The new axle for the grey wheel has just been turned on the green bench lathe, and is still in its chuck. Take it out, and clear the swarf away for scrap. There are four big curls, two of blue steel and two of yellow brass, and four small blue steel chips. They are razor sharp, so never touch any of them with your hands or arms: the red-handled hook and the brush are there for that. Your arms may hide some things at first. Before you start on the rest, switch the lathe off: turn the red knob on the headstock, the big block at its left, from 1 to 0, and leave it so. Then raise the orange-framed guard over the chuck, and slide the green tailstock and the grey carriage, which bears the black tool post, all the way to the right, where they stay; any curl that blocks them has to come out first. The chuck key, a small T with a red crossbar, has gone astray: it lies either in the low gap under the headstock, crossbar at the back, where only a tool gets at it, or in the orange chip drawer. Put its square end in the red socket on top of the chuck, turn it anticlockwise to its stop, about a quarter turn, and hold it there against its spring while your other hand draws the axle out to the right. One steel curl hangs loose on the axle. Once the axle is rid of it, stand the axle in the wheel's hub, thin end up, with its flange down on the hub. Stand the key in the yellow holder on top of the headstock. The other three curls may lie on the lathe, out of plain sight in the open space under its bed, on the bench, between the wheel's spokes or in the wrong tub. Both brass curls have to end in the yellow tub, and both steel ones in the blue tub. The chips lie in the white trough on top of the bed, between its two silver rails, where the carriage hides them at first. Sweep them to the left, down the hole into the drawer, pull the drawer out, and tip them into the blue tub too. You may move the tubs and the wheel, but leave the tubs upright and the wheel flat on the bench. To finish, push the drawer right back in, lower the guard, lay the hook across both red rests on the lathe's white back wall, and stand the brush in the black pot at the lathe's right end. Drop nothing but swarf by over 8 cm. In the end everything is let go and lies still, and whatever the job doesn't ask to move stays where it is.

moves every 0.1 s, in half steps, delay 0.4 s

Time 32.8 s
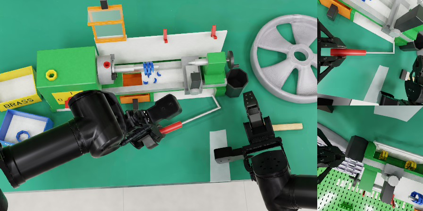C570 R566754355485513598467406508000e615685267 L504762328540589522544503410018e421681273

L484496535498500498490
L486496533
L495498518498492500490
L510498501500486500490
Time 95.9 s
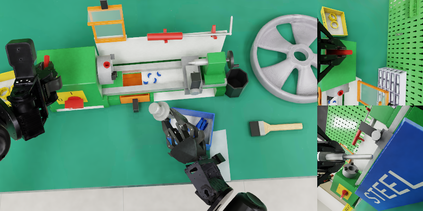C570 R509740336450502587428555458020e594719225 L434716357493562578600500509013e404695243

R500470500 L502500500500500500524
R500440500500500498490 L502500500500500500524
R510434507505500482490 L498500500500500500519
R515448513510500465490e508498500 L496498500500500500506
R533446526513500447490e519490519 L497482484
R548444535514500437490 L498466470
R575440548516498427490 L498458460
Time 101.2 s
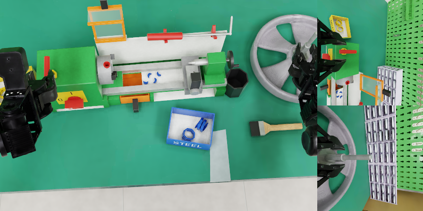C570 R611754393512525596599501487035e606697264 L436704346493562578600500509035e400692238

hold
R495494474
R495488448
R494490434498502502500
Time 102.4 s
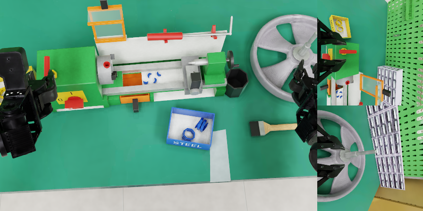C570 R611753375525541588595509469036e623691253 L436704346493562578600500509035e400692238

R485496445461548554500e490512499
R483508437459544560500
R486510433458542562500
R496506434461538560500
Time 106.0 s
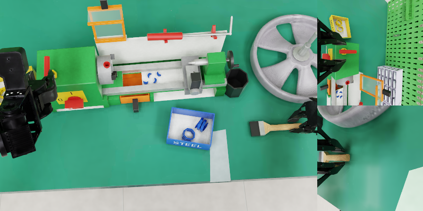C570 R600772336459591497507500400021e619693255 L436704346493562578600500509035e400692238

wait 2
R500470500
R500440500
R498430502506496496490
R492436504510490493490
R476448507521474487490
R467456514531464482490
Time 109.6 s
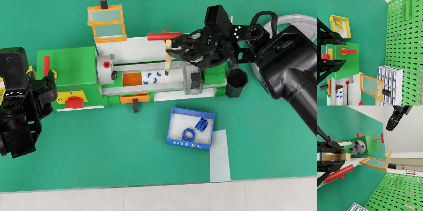C570 R509718370414545523525497597017e598681281 L436704346493562578600500509035e400692238

hold
hold
R498506500500498498490
R496512498498498496490
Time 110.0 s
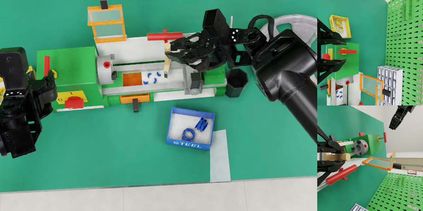C570 R509721370414545523525498597017e596683281 L436704346493562578600500509035e400692238

R496512498
R498510500
R500512502
R500516500
R500518498
R500518498
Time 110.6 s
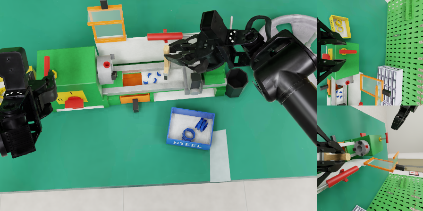C570 R509723369414547522524498597017e595683281 L436704346493562578600500509035e400692238

R500516498
R500516498
R500516498
R500516498
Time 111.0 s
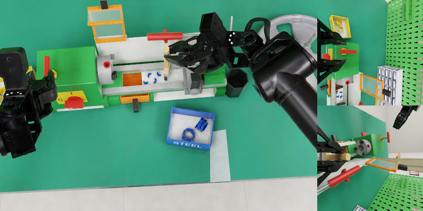C570 R509726370414547522524498597017e594684281 L436704346493562578600500509035e400692238

R500516498
R498518500
R498516500
R500510498
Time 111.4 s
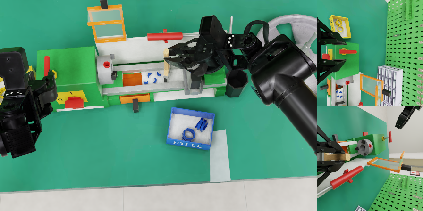C570 R509728370414547522524498597017e593685281 L436704346493562578600500509035e400692238

R502506498
R502506498
R502506498
R502506498
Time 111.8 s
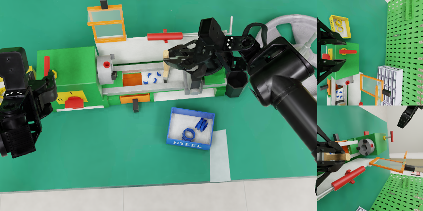C570 R508730370414547522524498597017e592685281 L436704346493562578600500509035e400692238

R502506498
R502506498
R500500500
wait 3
R482500497
R464500494
R450500491
R450500491
R450500491
R452500491
R452498491
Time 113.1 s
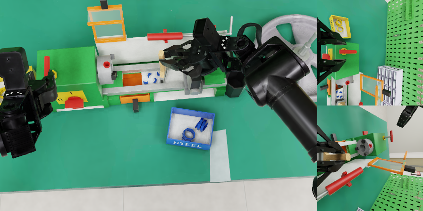C570 R504731369415547522525499597017e590685282 L436704346493562578600500509035e400692238

R454498493
R454498493
R456498494
R476478495
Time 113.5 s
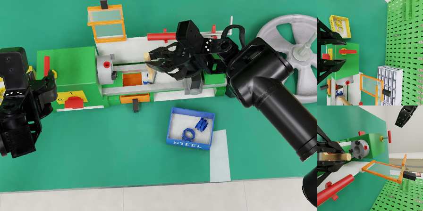C570 R495731368415547523525498597017e585686283 L436704346493562578600500509035e400692238

R494456494
R500444494
R502444498
R500464500
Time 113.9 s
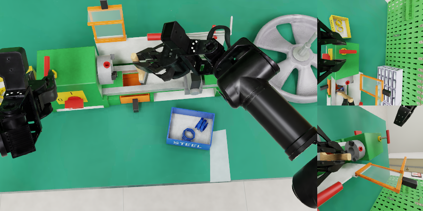C570 R488731368415548523525498597017e581686284 L436704346493562578600500509035e400692238

R502478506
R502490504
R502490506
R502490506
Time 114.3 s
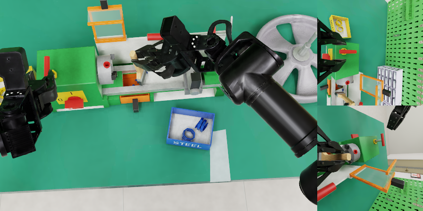C570 R488723366415548521524499597017e584684284 L436704346493562578600500509035e400692238

R500492504
R500496502
hold
hold
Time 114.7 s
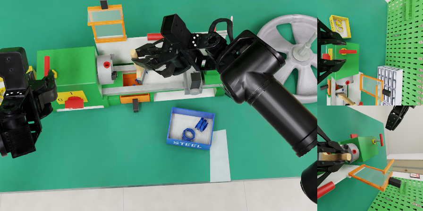C570 R488722366415547522524499597017e584684284 L436704346493562578600500509035e400692238

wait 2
R522502503502498506490
R544506506501496510490
R558524509497496510490
R552526507497496510490
R532532506
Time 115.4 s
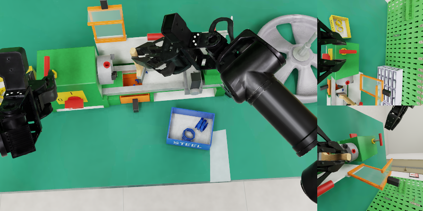C570 R488721367414546522523498597017e585684284 L436704346493562578600500509035e400692238

R516538503
R502536496
R498538494
R496528494
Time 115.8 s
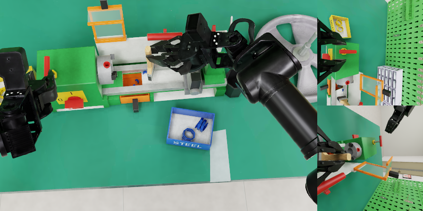C570 R498723369410539519520499598017e587685283 L436704346493562578600500509035e400692238

R500528492
R490528493
R480528495
R470526490496500496490
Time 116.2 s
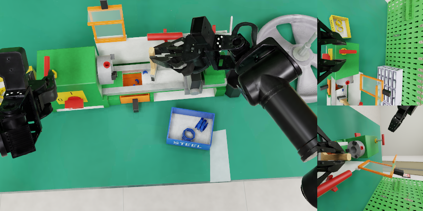C570 R499726370409537520521498598017e585686282 L436704346493562578600500509035e400692238

R465526488496500496490
R461526484496498496490
R461524484496498496490
R463514490
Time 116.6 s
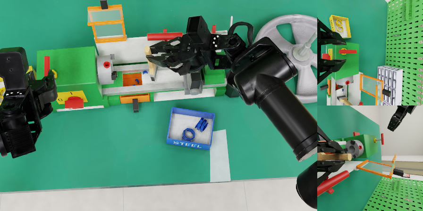C570 R496726370409537520521498598017e583686283 L436704346493562578600500509035e400692238

R460506492
R478484493
R496462492
R506454492
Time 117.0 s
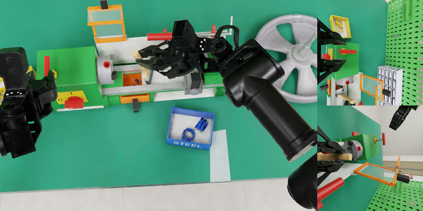C570 R489729369410539520521499598017e579687283 L436704346493562578600500509035e400692238

R508460496
R506478498
R500492500
hold
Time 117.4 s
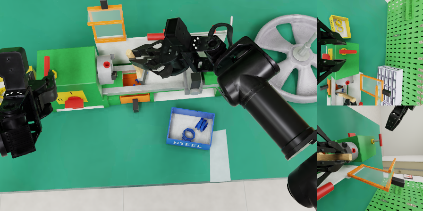C570 R486725368410539519521500598017e579686284 L436704346493562578600500509035e400692238

hold
hold
hold
hold
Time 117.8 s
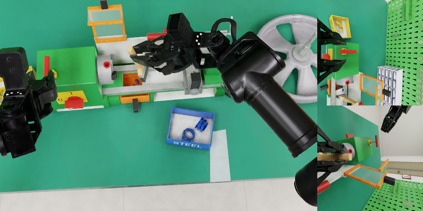C570 R487721367410539519521499598017e583686283 L436704346493562578600500509035e400692238

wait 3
R506502500502514502490
R514504503504528504490
R524510497506542508490
R530512498507556510490
R533516492509566513490
R537518490511574515490
R535520486511574517490
R529520486511572517490
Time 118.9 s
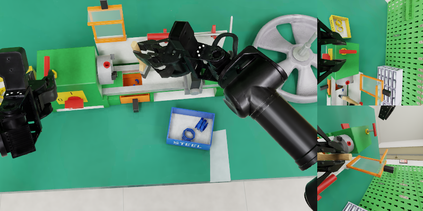C570 R490720370418534545546495589017e588692277 L436704346493562578600500509035e400692238

R521518487507562514490
R517516489505552512490
R514512497506538508490
R508512496502526506490
